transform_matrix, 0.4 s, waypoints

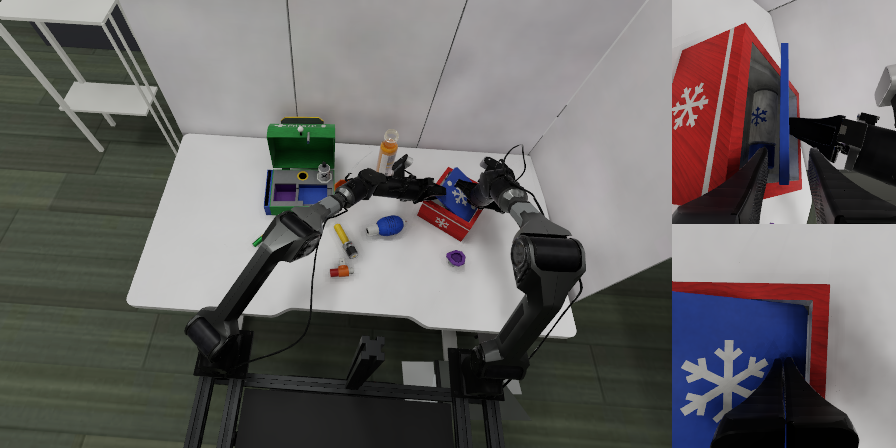R 444 -323 95, 37 -12 -92, -49 -87 -8, 0. L 444 -211 120, 17 -94 -31, -20 -34 92, 29. Camera -136 40 961, 48 2 -88, 8 -100 2
right matrix: 0.793 -0.488 0.366 0.444 -0.478 -0.870 -0.123 -0.323 0.378 -0.077 -0.923 0.095; gripper: 0.000
left matrix: 0.965 -0.198 0.171 0.444 0.097 -0.338 -0.936 -0.211 0.243 0.920 -0.307 0.120; gripper: 0.029

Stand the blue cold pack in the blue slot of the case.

right matrix: 0.793 -0.487 0.365 0.444 -0.478 -0.870 -0.123 -0.323 0.377 -0.077 -0.923 0.095
left matrix: 0.962 -0.201 0.187 0.450 0.107 -0.351 -0.930 -0.224 0.253 0.915 -0.315 0.115; gripper: 0.030
